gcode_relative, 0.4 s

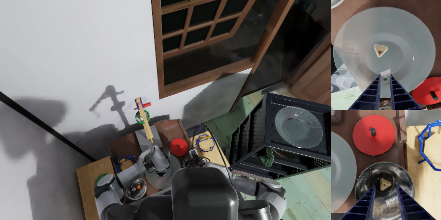R 316 -109 87, 47 17 -86, 34 -94 0, 39. L 287 89 79, 0 0 -100, 100 5 0, 18. Camera 48 59 1342, 46 -1 -89, -4 -100 -1

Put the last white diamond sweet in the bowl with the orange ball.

T1 G91 G1 X0.0 Y0.0 Z0.0 A0.0 B0.0 C0.0 S40.4
T2 G91 G1 X-20.0 Y26.1 Z2.2 A-0.1 B0.4 C5.3 S10.0
